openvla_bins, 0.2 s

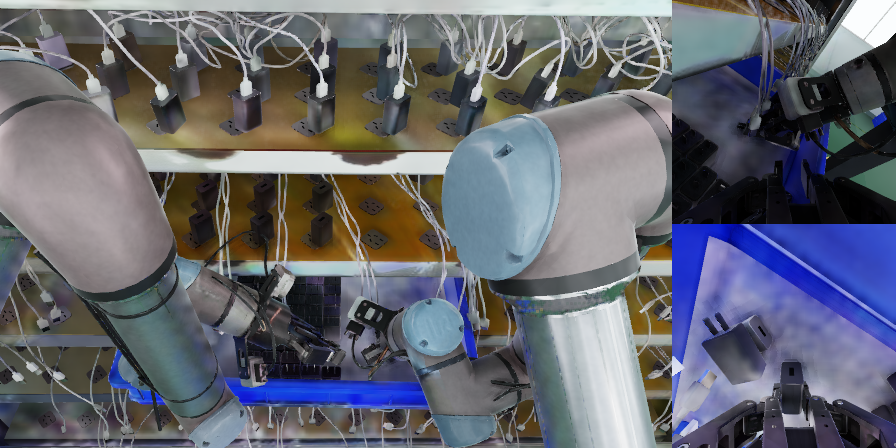R 97 224 975, -12 28 95, -86 45 -24, 25. L -4 216 863, 77 45 44, 35 27 -90, 24. Camera 661, 1 -71 -70

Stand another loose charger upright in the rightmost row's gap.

128 124 120 134 113 110 0 129 127 126 109 119 106 70
